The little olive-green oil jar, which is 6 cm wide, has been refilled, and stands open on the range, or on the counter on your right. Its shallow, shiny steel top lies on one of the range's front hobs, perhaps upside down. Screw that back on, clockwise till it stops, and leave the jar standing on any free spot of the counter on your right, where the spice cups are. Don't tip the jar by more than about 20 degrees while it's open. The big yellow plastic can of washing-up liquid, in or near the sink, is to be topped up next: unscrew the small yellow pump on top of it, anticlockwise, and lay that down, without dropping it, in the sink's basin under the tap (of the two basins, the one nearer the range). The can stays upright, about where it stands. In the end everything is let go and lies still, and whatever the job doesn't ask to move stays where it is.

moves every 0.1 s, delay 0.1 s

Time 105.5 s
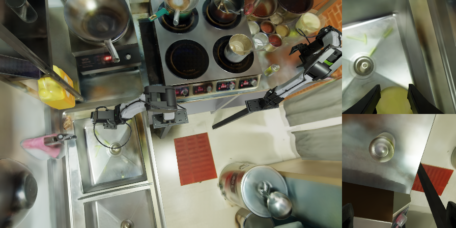C576 R718743398499600499540500408089 L434765301454589506501494600027

L515539489500490486500
L512529491500492489500
L510527490499492490500
L508527490498492490500
L509535489498491487500
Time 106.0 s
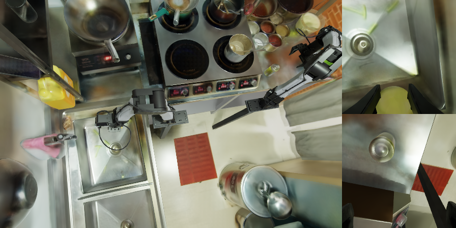C576 R718743398499600499540500408089 L440779299470595503493495600027

L506526490499492490500
L503525490498493492500
L502527490498493493500
L502536491498494492500
L502529492499494494500
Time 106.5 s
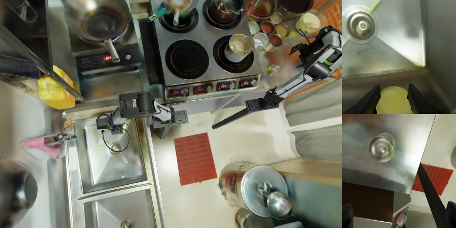C576 R718743398499600499540500408089 L444793296484599501487497599027

L500529493499496496500
L495530493499496498500
L493537494499497498500
L496531495499497498500
L497530495499498499500
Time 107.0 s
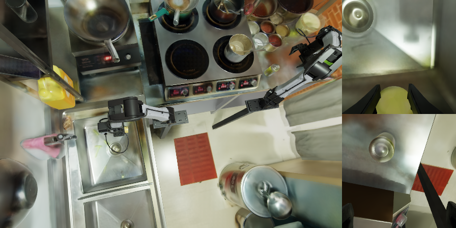C576 R718743398499600499540500408089 L445809295492600501485498599027

L495532494499498499500
L494539494
L496532495499498498500
L498532496499498498500
L496533495499498498500
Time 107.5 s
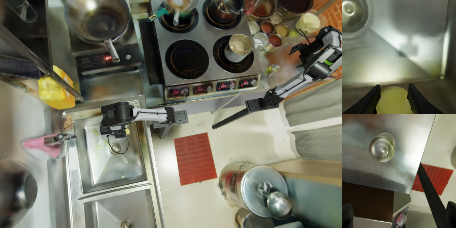C576 R718743398499600499540500408089 L445823295495600501484498599027

L497537495499498497500
L501531496499499497500
L503525496499499497500
L501519496499499497500
L499518496
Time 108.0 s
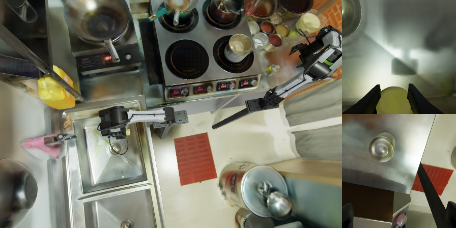C576 R718743398499600499540500408089 L444837294497600502483498599027

L501516497499499497500
L504513497499499497500
L506511497499499496500
L505507497499499497500
L504507497499499497500
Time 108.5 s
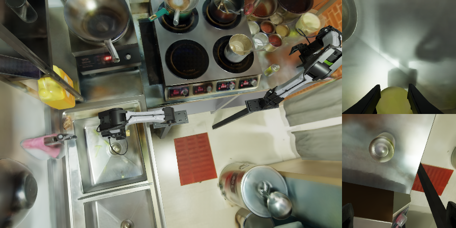C576 R718743398499600499540500408089 L443842294497600502483498599027

L505508498499499497500
L505510498499499497500
L506509498499499496500
L505506498499499497500
L504502498499499497500
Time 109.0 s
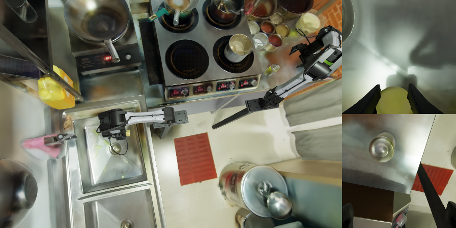C576 R718743398499600499540500408089 L443845294498600502483498599027

L505501498499499497500
L505501498499499497500
L505501498499499497500
L506501498499499497500
L507501499500499497500
L506501500
